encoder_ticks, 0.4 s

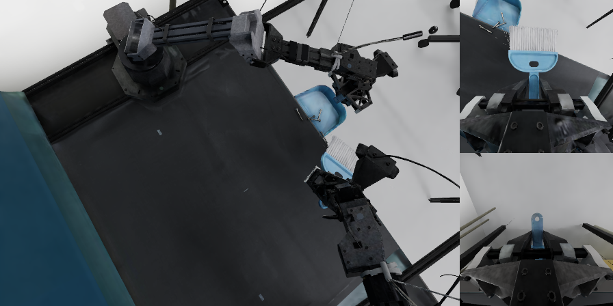R joints 51 68 -57 5 73 -41, -482 -84 -49, -12 -1 -99, 0 100 -1, 22. L joints -27 8 19 -16 51 51, -223 115 120, -29 -10 -95, -36 93 1, 24. Camera 11 9 792, -10 -15 -98, -85 53 0
2626,2825,1398,2107,2881,1583,22,1746,2134,2263,1869,2632,2630,24

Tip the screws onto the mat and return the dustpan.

2613,2819,1397,2108,2888,1588,0,1740,2142,2275,1874,2627,2628,0
